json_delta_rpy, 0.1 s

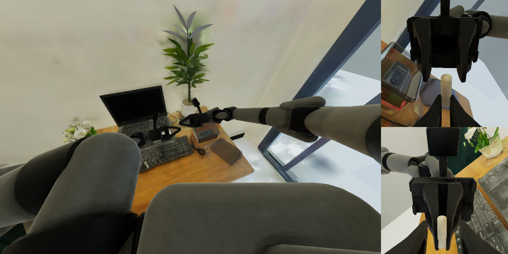R 471 101 175, -31 95 0, 74 24 -63, 29. L 447 118 156, 31 -95 -1, -73 -24 64, 7. Base. Camera 64 58 569, 70 0 -72, 0 -100 0

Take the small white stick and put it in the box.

{"right": {"position": {"x": -1.0, "y": 3.3, "z": 0.0}, "rotation": {"roll": 0.1, "pitch": 0.1, "yaw": 0.2}, "grip": 0.33}, "left": {"grip": 0.00}}
